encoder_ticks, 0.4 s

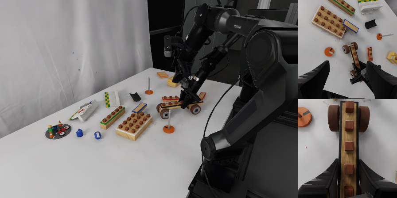R joints 45 101 -44 23 10 -27, 258 -27 52, 33 39 -86, 76 -64 0, 31. L joints -41 67 -65 11 65 -80, 229 135 272, 47 -16 -87, 47 -78 40, 68. Camera -47 715 497, 50 -73 -47, -83 -56 0
2564,3198,1548,2315,2162,1738,31,1578,2815,1307,2174,2793,1134,68

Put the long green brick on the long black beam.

2565,3199,1544,2283,2168,1776,49,1578,2815,1307,2174,2793,1134,70
